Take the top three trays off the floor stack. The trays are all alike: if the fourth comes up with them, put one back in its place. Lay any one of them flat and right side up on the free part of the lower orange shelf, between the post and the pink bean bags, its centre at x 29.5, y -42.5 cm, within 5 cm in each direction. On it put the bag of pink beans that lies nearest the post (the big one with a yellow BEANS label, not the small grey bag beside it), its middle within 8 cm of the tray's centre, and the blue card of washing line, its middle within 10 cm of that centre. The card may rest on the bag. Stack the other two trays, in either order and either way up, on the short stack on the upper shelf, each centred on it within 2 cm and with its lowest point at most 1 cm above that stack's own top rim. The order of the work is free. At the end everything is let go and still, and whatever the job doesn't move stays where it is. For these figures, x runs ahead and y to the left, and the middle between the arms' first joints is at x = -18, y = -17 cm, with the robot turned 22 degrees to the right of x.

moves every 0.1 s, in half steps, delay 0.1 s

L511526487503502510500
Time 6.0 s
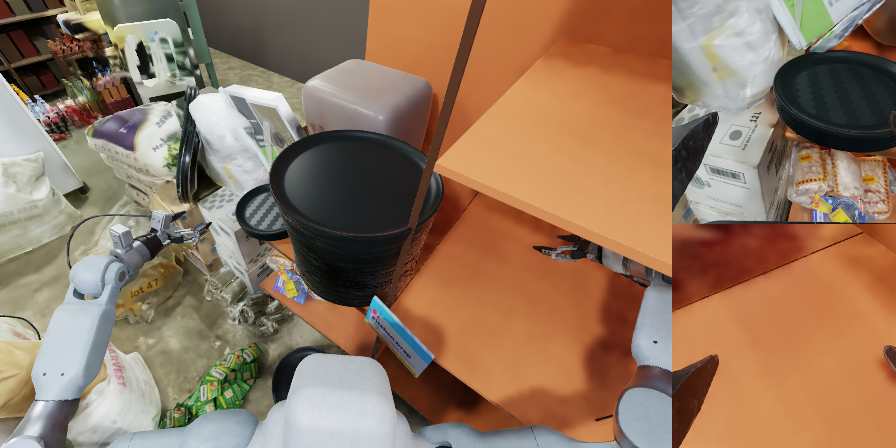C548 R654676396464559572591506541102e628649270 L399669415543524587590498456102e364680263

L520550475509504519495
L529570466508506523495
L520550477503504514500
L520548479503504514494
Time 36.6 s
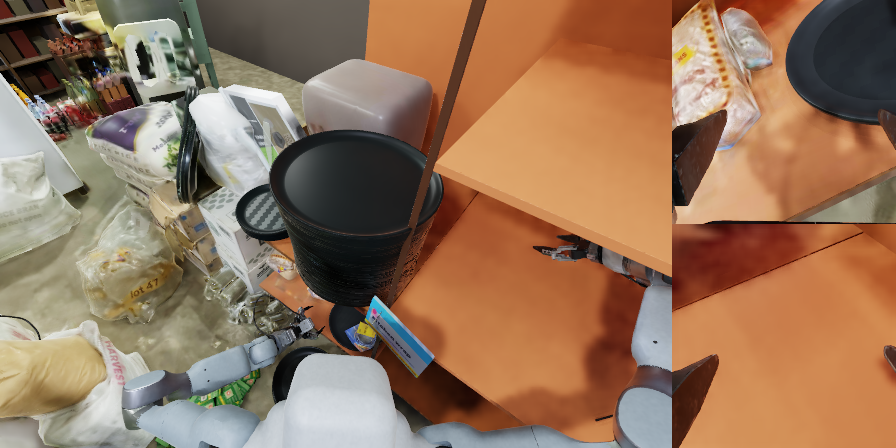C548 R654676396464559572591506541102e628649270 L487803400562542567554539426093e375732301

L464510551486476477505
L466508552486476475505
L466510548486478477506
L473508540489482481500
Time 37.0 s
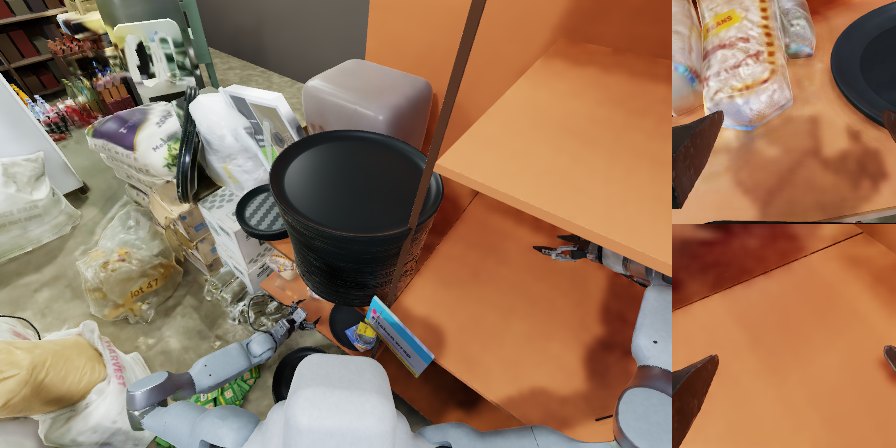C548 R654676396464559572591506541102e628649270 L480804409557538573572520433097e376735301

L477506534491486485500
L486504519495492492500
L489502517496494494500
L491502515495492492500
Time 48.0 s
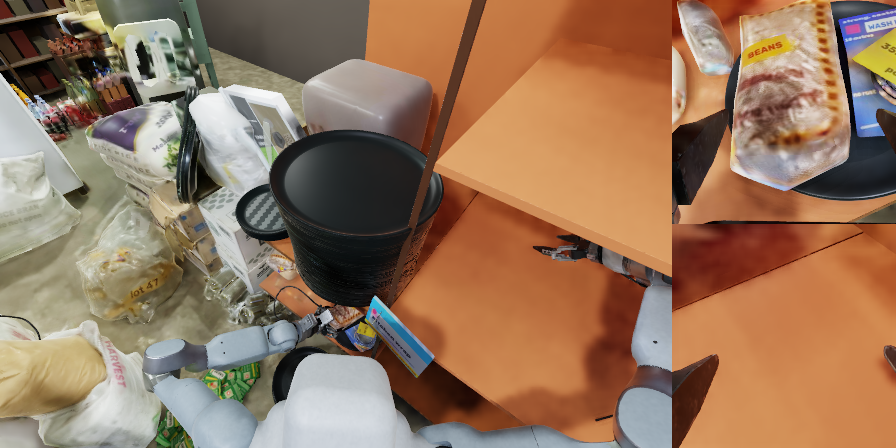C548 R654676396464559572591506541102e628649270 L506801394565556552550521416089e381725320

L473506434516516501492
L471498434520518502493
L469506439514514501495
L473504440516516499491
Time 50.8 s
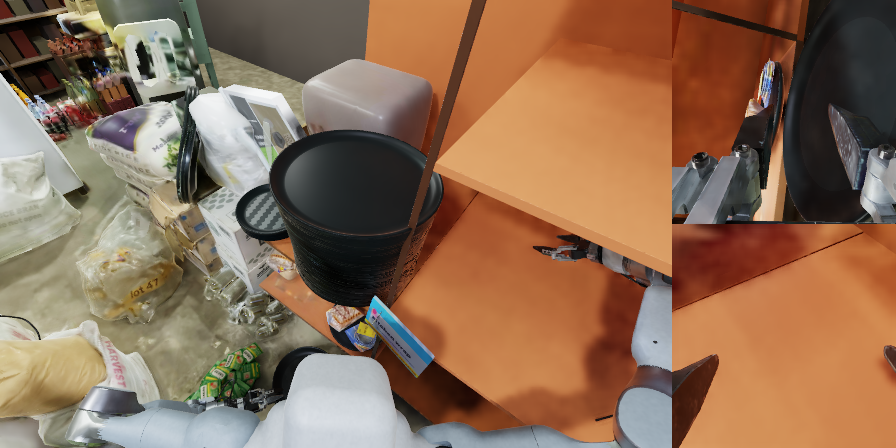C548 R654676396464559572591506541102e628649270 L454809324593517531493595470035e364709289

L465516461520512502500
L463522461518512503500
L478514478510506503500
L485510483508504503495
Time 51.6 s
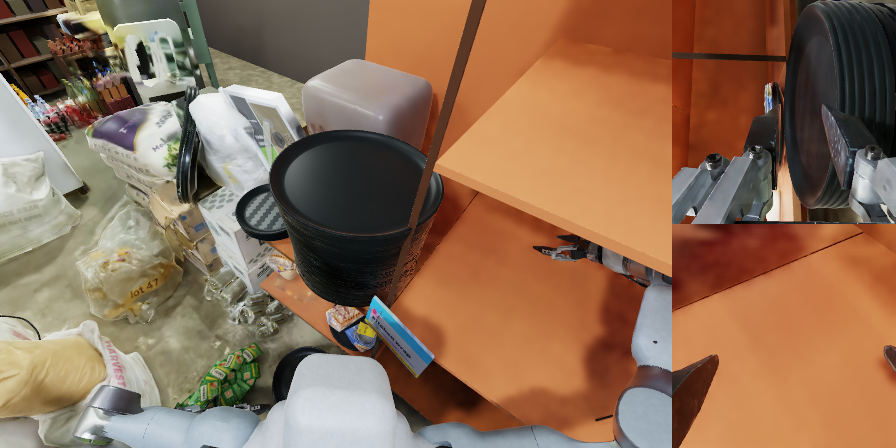C548 R654676396464559572591506541102e628649270 L444814314596514524488599490026e365712290

L493504489
L493504491504502500500
L493504489506502500500
L493504489506502500500
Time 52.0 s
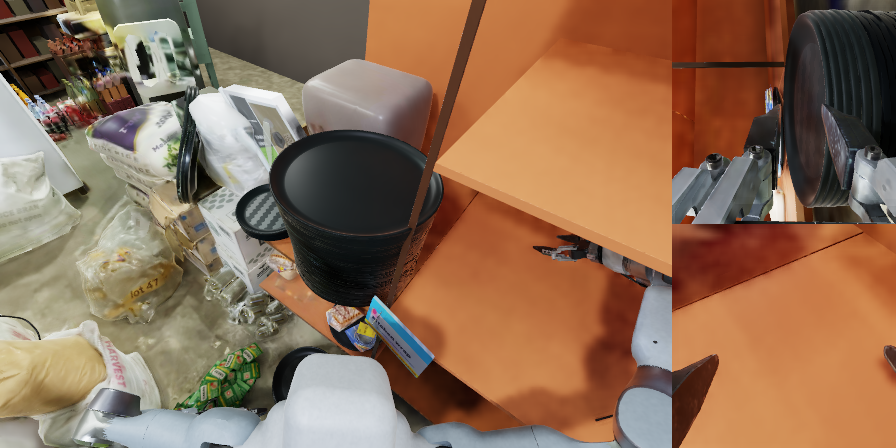C548 R654676396464559572591506541102e628649270 L442815312596514522487599494026e365713289

L499502492
hold
L504500498
L504500498
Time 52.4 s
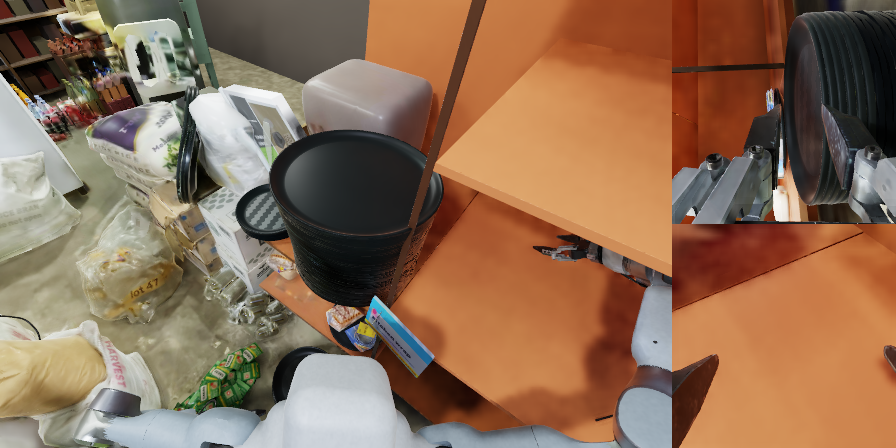C548 R654676396464559572591506541102e628649270 L441815311597514522486599496026e365714288

L504500498
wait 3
L510506507498486502500
L517512515496470506500
L521512510493466508500
L521510510493466508500
L521510512493464508500
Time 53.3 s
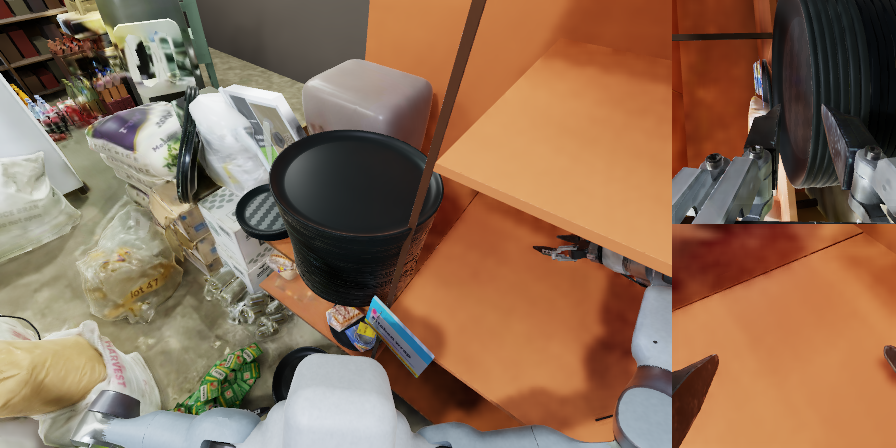C548 R654676396464559572591506541102e628649270 L444818315590519540483598491026e365714287

L523510510493464508500
L522508506496474506500
L522504506496484502500
L517504509498494500500
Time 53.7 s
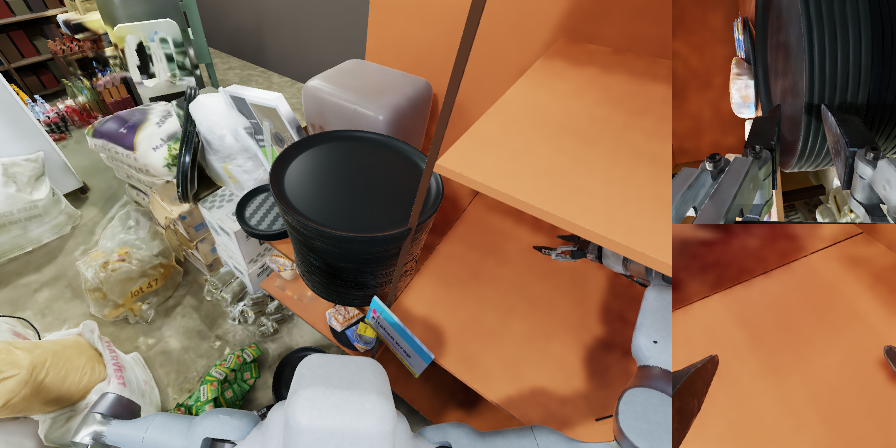C548 R654676396464559572591506541102e628649270 L447820317578525557480597484026e365714286

L515504509
L513504513500500502500
L513502515498500506500
L515494515493500510500
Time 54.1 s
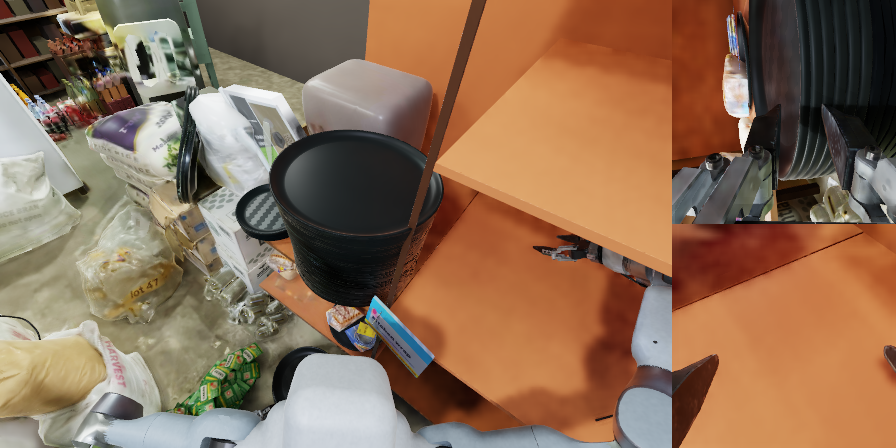C548 R654676396464559572591506541102e628649270 L450822318577528558479596482026e365715286

L513492515491498513500
L515490517486498519500
L519490519482500525500
L522488522480500527500
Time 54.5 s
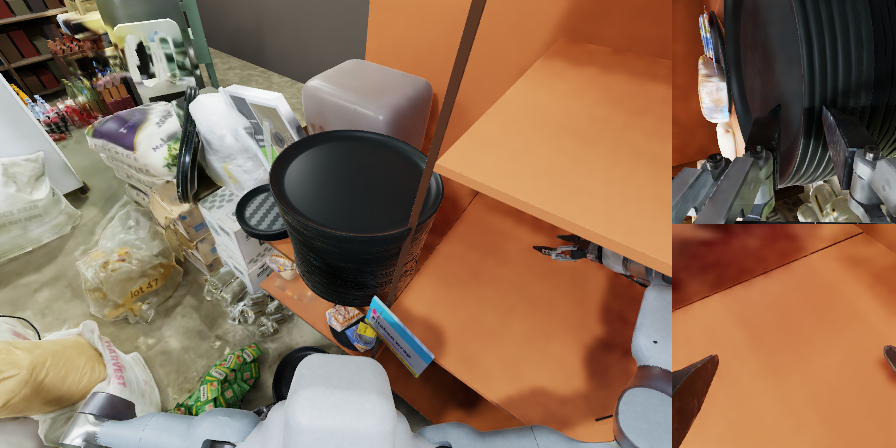C548 R654676396464559572591506541102e628649270 L452823320572543555467590472026e363707284

L526486524480500527500
L530488524482500523500
L532490527484500521500
L534496529489500513500
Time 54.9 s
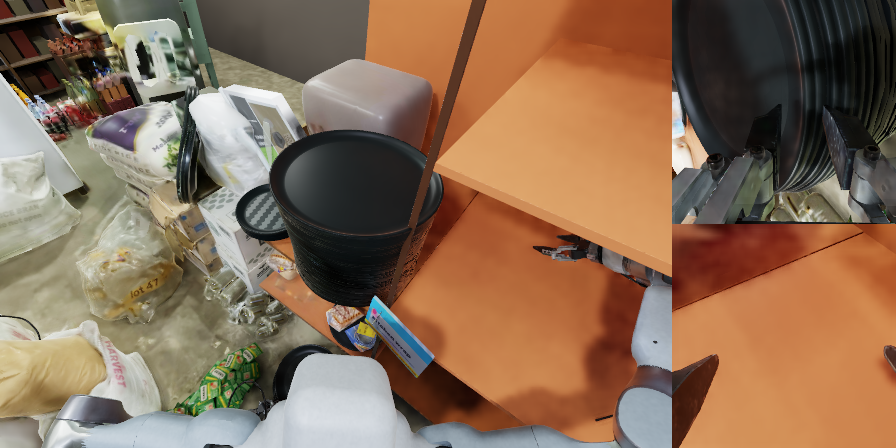C548 R654676396464559572591506541102e628649270 L454825322560566546449575458026e362698282

L536498531496500506500
L534508529
L530514526
L515512517502500498488
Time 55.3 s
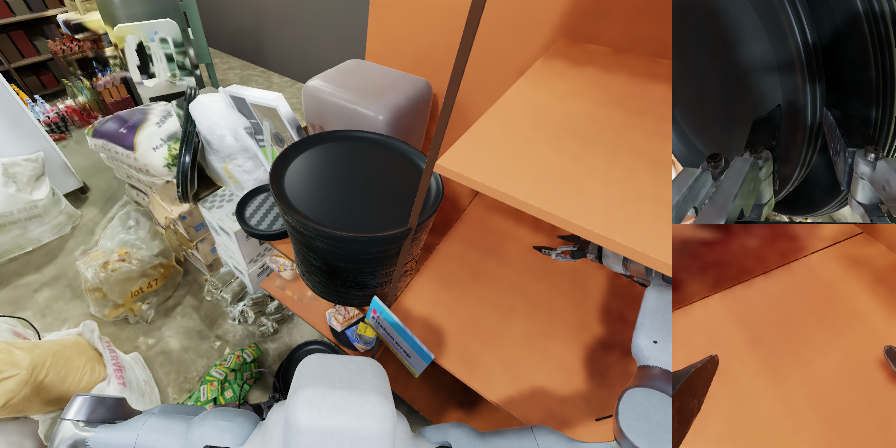C548 R654676396464559572591506541102e628649270 L460826326557570542446571455026e363701283

L499508510502500498488
L494504506502500500478
L496504502502500500483
L496486502509500491484
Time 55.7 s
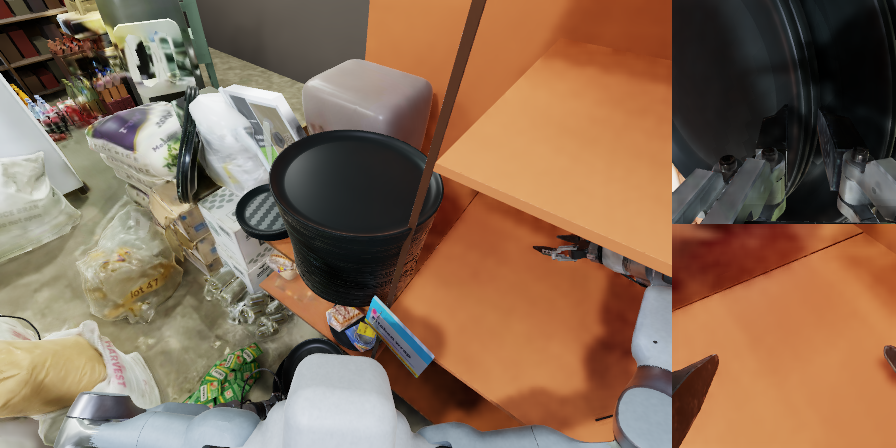C548 R654676396464559572591506541102e628649270 L461827327558569543446572456017e363704285

L498470504515500483484
L492448501513498485485
L490430499509498489487
L496450500505500492488
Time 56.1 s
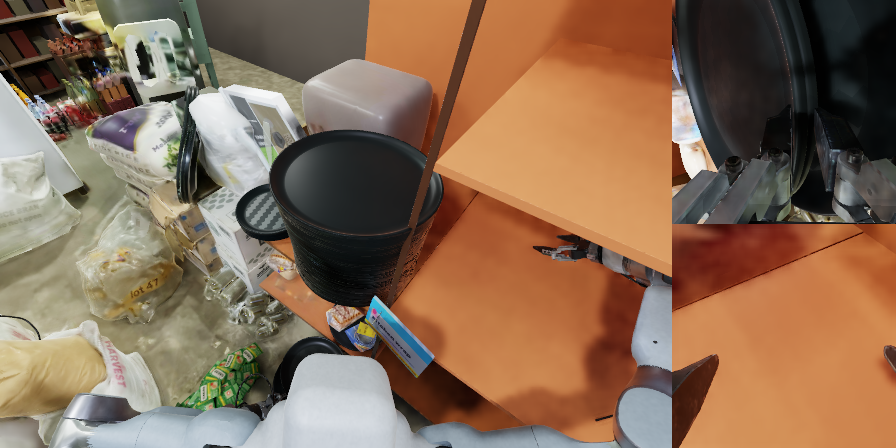C548 R654676396464559572591506541102e628649270 L460820328564560549454580462013e363701283

L508476503504502494488
L506492504
L504494504
L504494504
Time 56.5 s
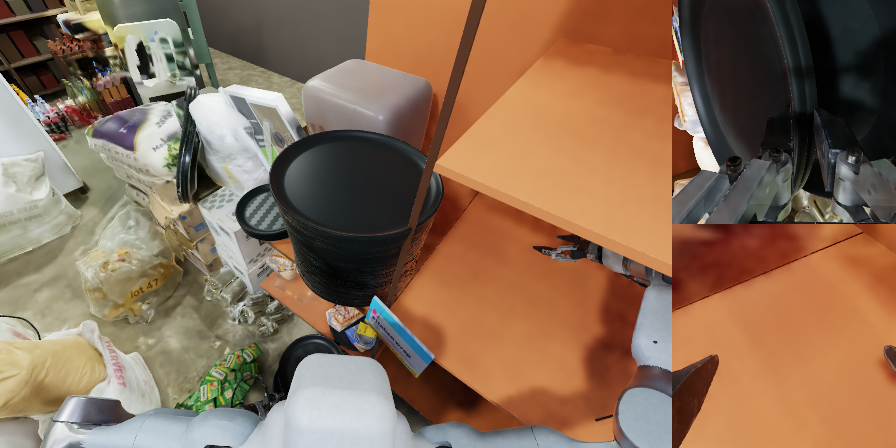C548 R654676396464559572591506541102e628649270 L460816327565558549456582463013e362697281

L504494504
L504496502
L502496502
hold
hold
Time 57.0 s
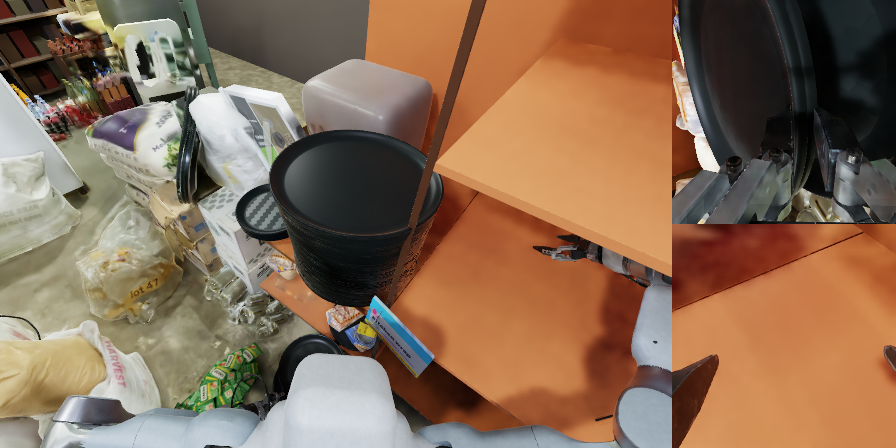C548 R654676396464559572591506541102e628649270 L460816327565557550456582464013e362695280

hold
L471466516500490500490
L439434531500482500490
L422418544502478500490
L427416542502478500490
L427416542502478500490
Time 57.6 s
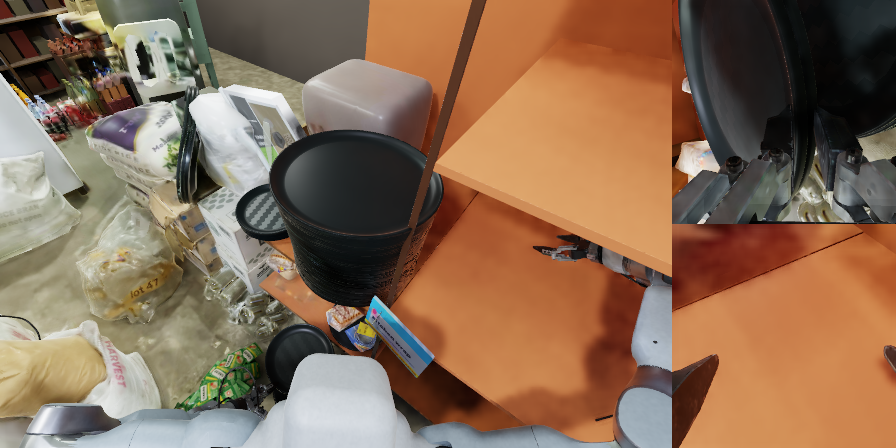C548 R654676396464559572591506541102e628649270 L449804333559557557460582459013e363682273

L427414542502478500490
L427414542502478500490
L425416542502478500490
L425416542504478500490
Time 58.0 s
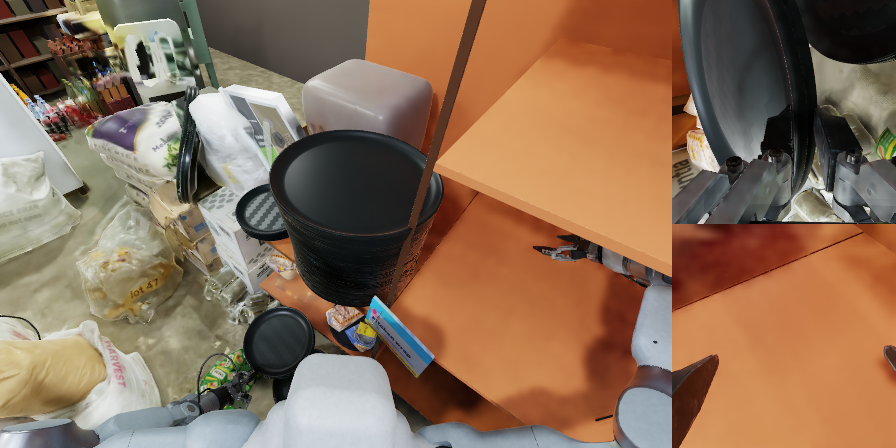C548 R654676396464559572591506541102e628649270 L434787341550557565468582453013e369664261

L422416544504478500490
L423416542502478500490
L421416542502478500490
L425414542504478500490e553444460
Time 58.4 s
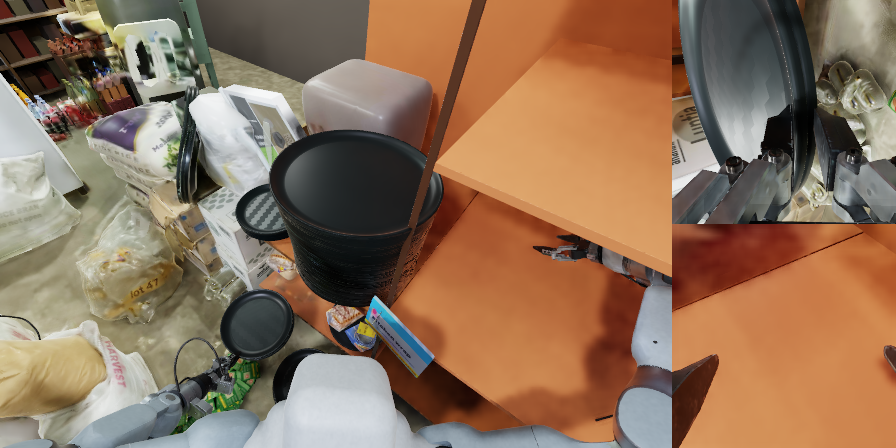C548 R654676396464559572591506541102e628649270 L419771349539556573476583449013e379650250

L427412540504480502490e553448464
L433412535502482502490
L435408533502482502490
L441402534504484502490
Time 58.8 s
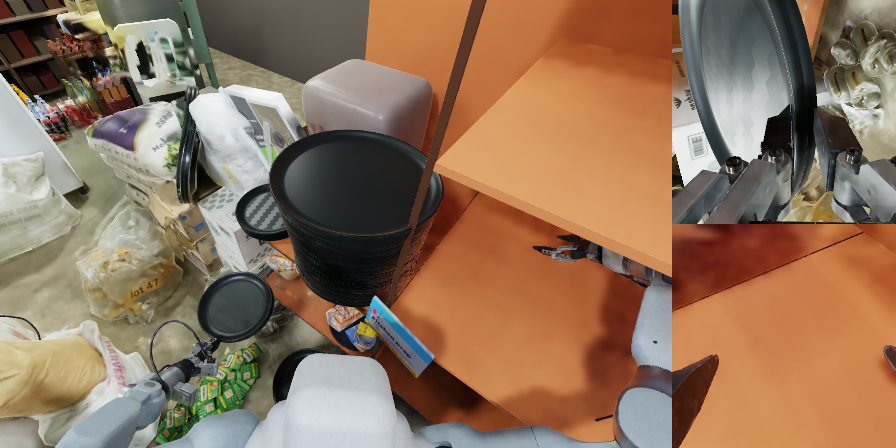C548 R654676396464559572591506541102e628649270 L406754356529555578484583447013e389640243

L443398534506486502490
L450394530506486502490
L452390528506486502490
L462386525506490502490
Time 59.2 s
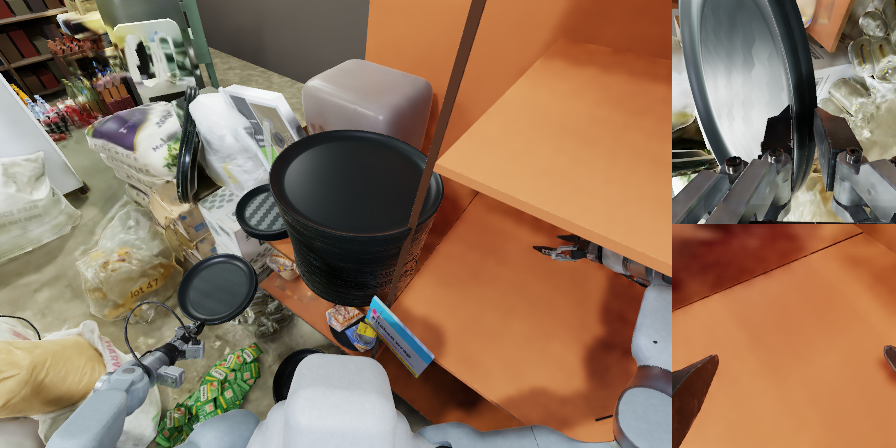C548 R654676396464559572591506541102e628649270 L398734361521553582490585448013e401633237

L466384521506490502490
L472386524506492502490e554484474
L476388524506494502490e542494473
L487394533506496500490
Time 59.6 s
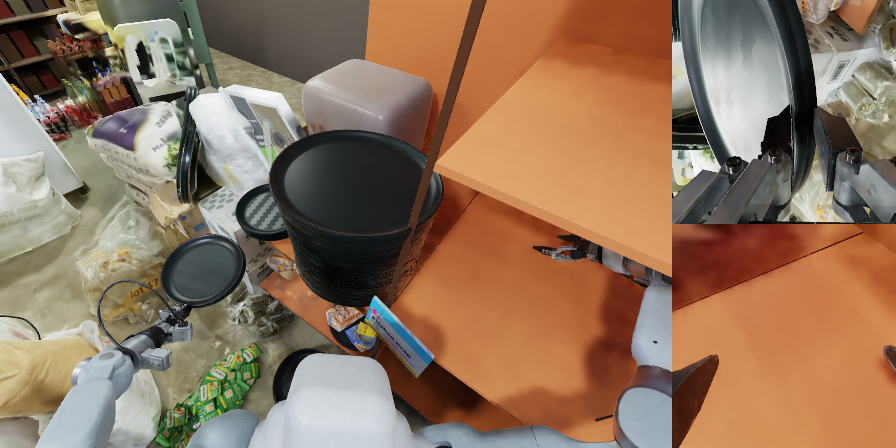C548 R654676396464559572591506541102e628649270 L394713365517551584493586449013e413627233

L491398537506496502490
L503418542e504500498
L510428547e484508497
L522434556502502500490
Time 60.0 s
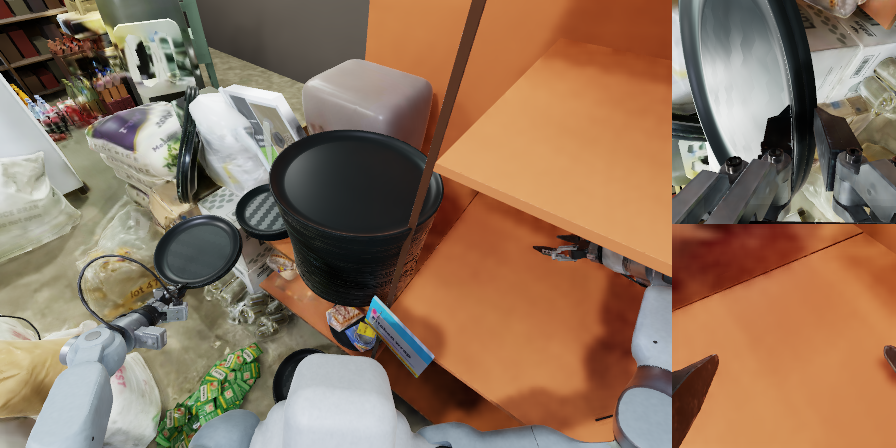C548 R654676396464559572591506541102e628649270 L394697372515550585493586450013e417625233

L527444560502504502490
L515468541e479500518
L519478542498504502490e468506520
L528476552498504500490
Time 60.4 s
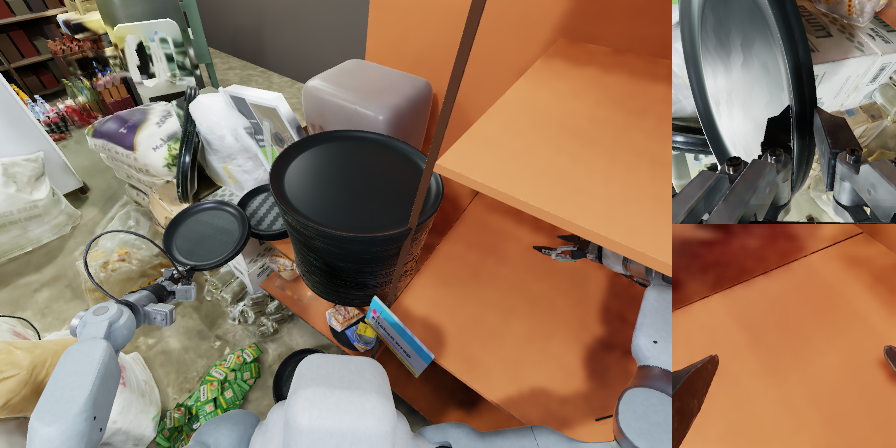C548 R654676396464559572591506541102e628649270 L400690382517551584491586449013e414625237

L528472552500504500490
L530484550500506502490
L534490557498506502490e478492550
L536490557498506500490e478492552
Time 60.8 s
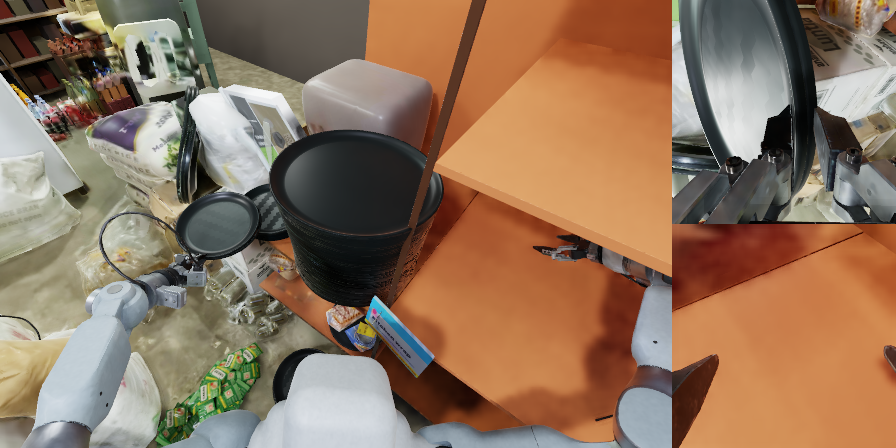C548 R654676396464559572591506541102e628649270 L407688391520553582488585448013e410623245

L536488557498506500490
L537488561498506500490
L536488557498506500490
L536490557498506502490
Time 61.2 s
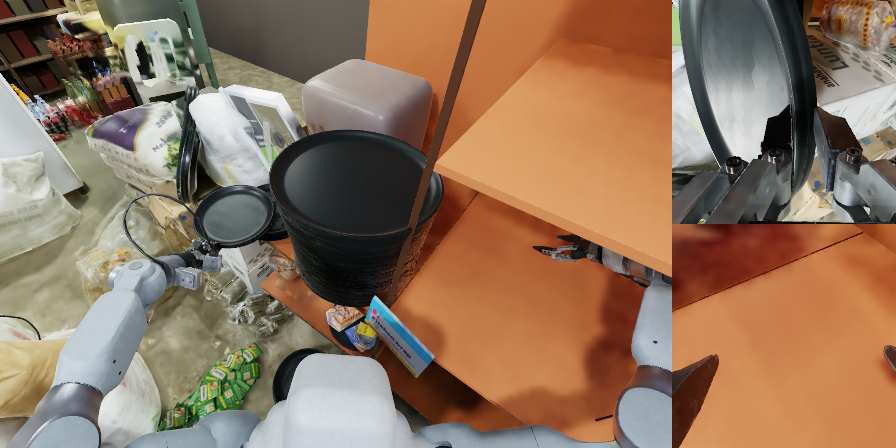C548 R654676396464559572591506541102e628649270 L416688402525555580485583447013e408621256

L536488559498506502490
L534488557498506500490
L517488537
L512490531500502500490
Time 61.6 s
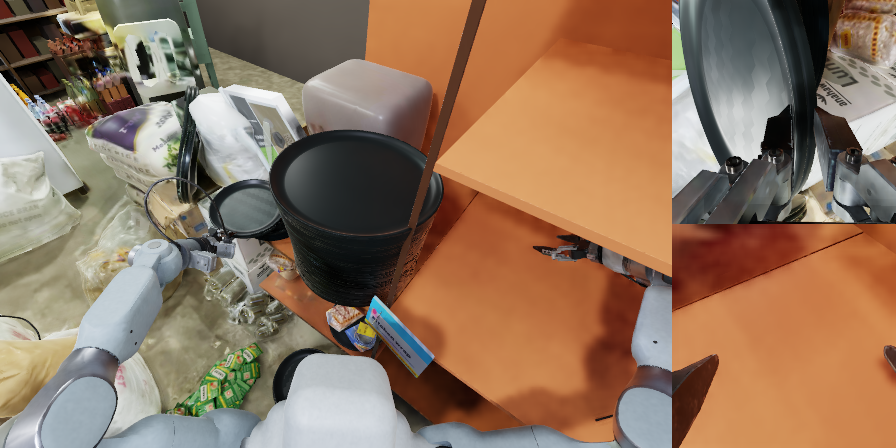C548 R654676396464559572591506541102e628649270 L423688411528557577482582445013e408619267

L514490531500502500490
L516488531500502500490
L512488525
L508488521500502500490e495502518
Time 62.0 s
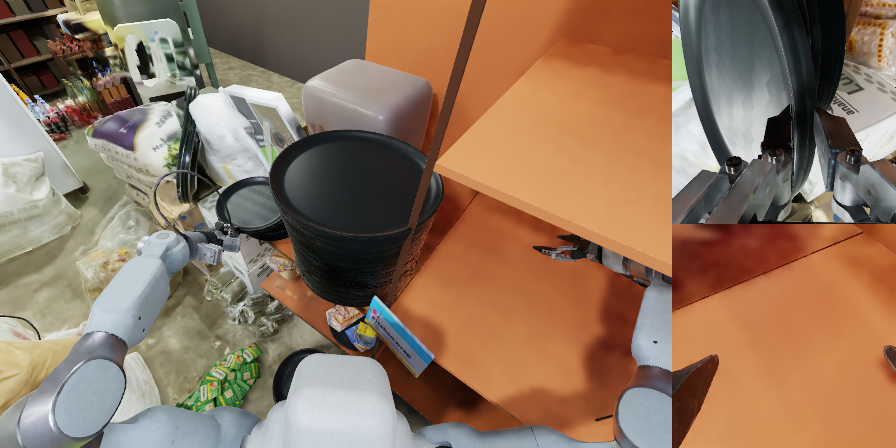C548 R654676396464559572591506541102e628649270 L427688416529558576481581445013e409618273

L505488518e495504516
L502488520
L503490518
L505490518500500500490
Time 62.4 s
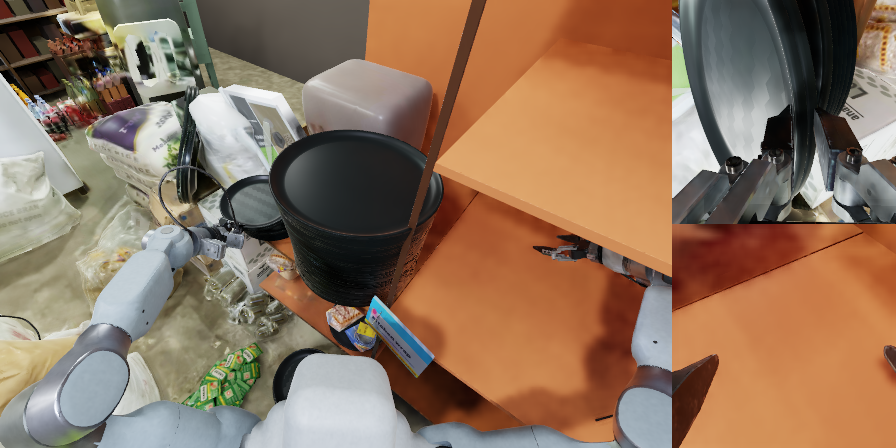C548 R654676396464559572591506541102e628649270 L429688419530559575480581445013e408619276

L503486516
L499486510
L498488506
L496490506
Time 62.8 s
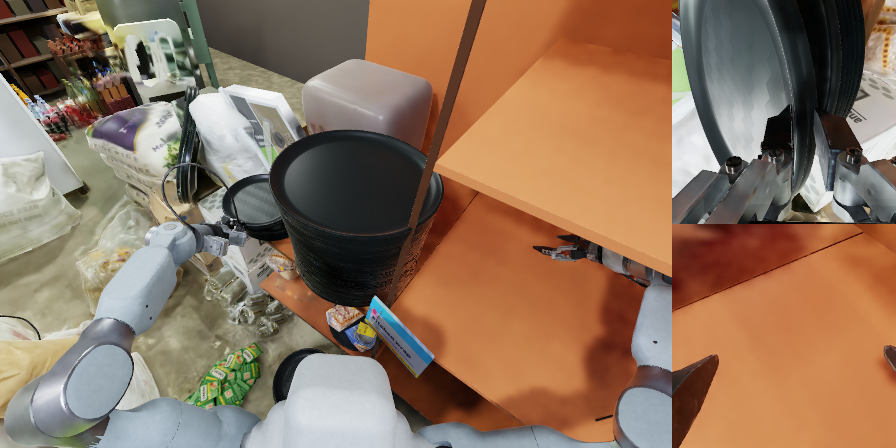C548 R654676396464559572591506541102e628649270 L430688420531559574479580444013e409618278

L496490506
L496490506
L498492504
L498494502
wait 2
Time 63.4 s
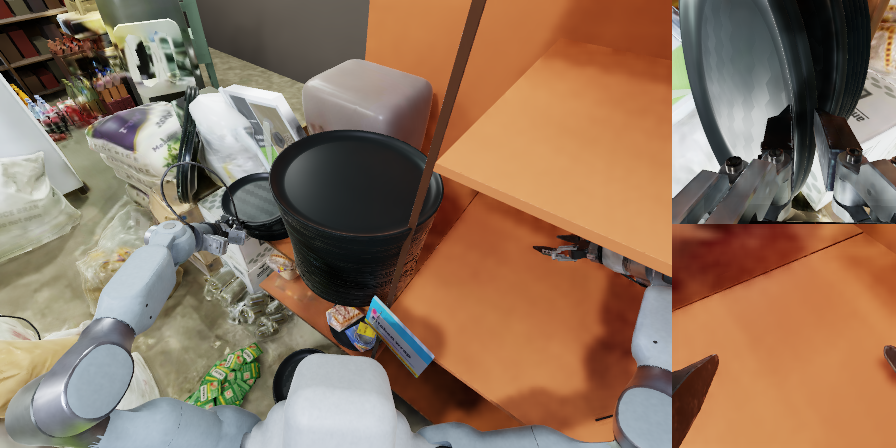C548 R654676396464559572591506541102e628649270 L429687421530559575480581445013e409618278

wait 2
L511508511498500500490
L522514522496500502490
L524518522
L517518517496502502490
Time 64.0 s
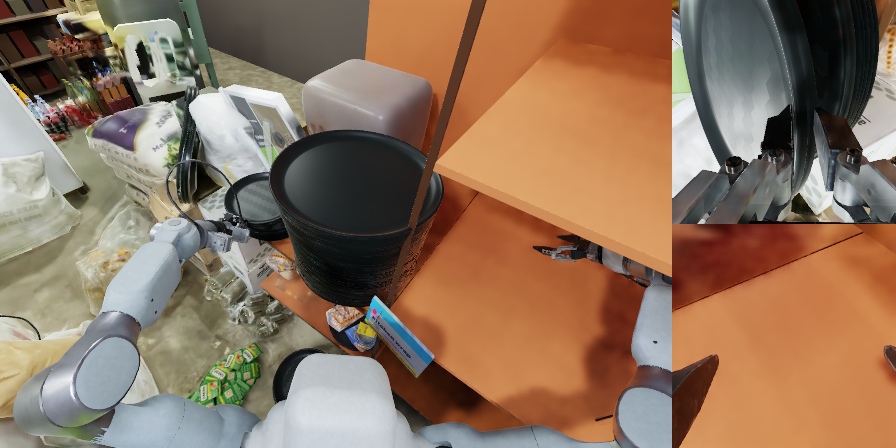C548 R654676396464559572591506541102e628649270 L432688423530560574479580443013e410618281

L511516515
L509514511
L509512509498500502490
L508512507
